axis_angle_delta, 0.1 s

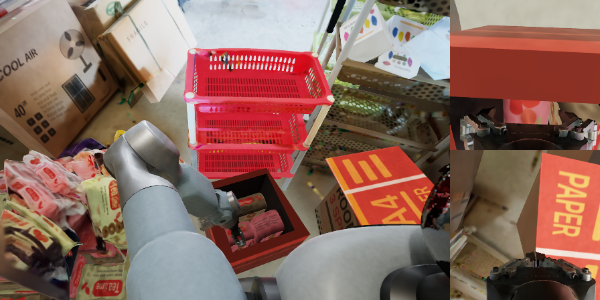R 423 -573 516, 11 20 -97, -36 92 15, 3. L 342 65 194, 5 -33 -94, 96 27 -4, 99. Camera -2 201 1227, 58 -7 -81, -4 -100 6

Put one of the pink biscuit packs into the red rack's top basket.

right position: -0.2 3.3 0.1; rotation: 0.31 -0.03 0.95 3.5; gripper: 1.0
left position: -0.2 -0.1 -1.5; rotation: -0.65 0.48 -0.59 0.2; gripper: 9.5
